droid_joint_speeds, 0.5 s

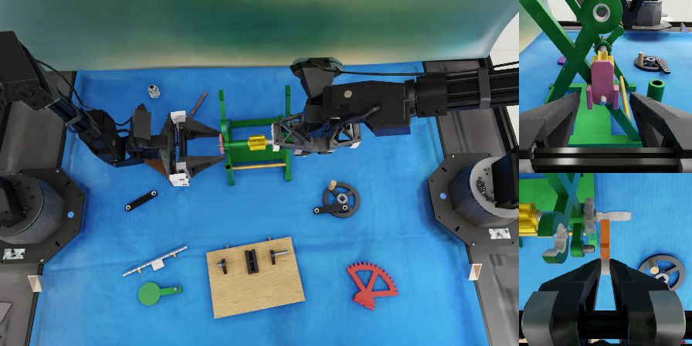R joints -10 6 19 -8 62 82, 89 -99 126, 15 5 -99, 3 -100 -5, 7. L joints 32 28 58 29 -87 -2, 119 80 88, 4 -100 0, -100 -4 0, 48. Camera -207 3 771, 36 -1 -93, -3 -100 0

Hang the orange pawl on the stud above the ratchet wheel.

[0.00, 0.00, 0.00, 0.00, 0.00, 0.00, 1.00, 0.01, 0.00, 0.00, 0.01, 0.00, 0.00, 0.28]
